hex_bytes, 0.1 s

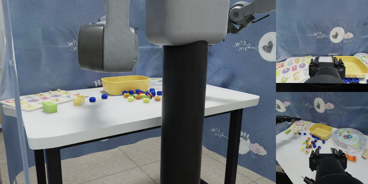R 224 103 1130, -69 68 26, 44 11 89, 54. L -187 89 1069, -36 39 85, 91 -7 42, 60. Camera 268, 0 22 98, 100 0 0

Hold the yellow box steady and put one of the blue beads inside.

7F37EC8448407B67DC8B27B983386D82B7CA7F4746
